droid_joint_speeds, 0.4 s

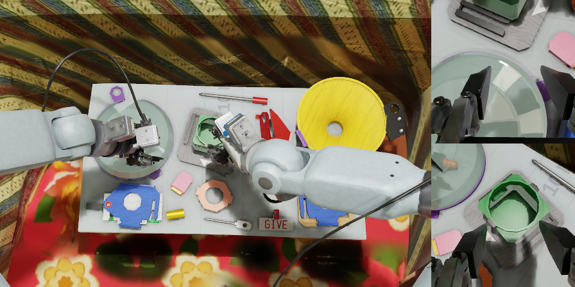R joints 11 54 -80 106 100 -24 35, 458 11 124, 39 35 -85, 66 -75 -1, 55. L joints -35 -46 118 -96 -66 4 12, 438 152 78, 18 -47 -87, -96 -27 -6, 50. Camera 117 -5 1316, 27 2 -96, 7 -100 0

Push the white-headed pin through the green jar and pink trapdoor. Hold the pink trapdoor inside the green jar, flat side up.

[0.12, -0.58, -0.56, 0.29, -1.28, 0.19, -1.09, 0.71, 0.14, -0.21, -0.30, -0.28, -1.07, 0.78, -0.89, 0.51]
